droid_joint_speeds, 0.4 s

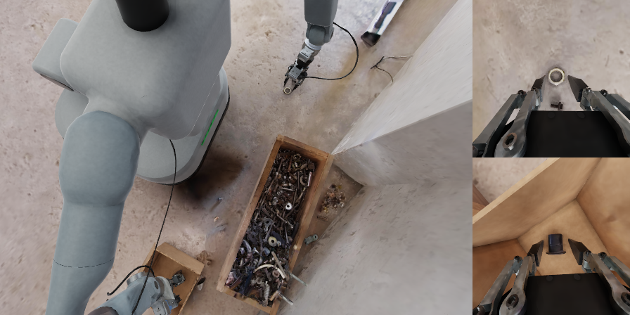R joints -1 16 -124 75 141 11 -9, 156 -635 47, 23 -13 -96, -57 -82 -2, 53. L joints 1 -37 111 -61 -23 -31 18, 272 380 13, -7 -43 -90, -98 21 -3, 44. Camera 237 -201 1121, -6 14 -99, 92 39 0

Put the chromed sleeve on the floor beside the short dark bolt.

[0.90, -1.21, 0.32, 0.67, -1.18, -0.87, 0.68, 0.48, -0.48, 0.41, -0.06, -0.72, 0.16, 0.42, 0.23, 0.76]
